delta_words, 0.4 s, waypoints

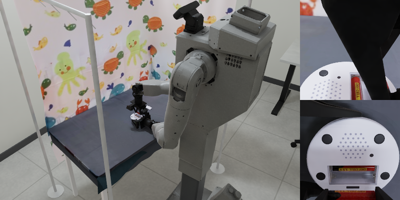R -82 1238 1648, 0 100 -1, -75 0 66, 43. L -94 1271 1627, -72 11 69, 69 -2 73, 89. Base. Camera 1309, 0 56 83, 100 0 0

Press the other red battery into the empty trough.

R left 1 down 9 near 2 tipaway 0 close 6 L left 1 down 4 near 1 tipaway 0 close 6 B500500500
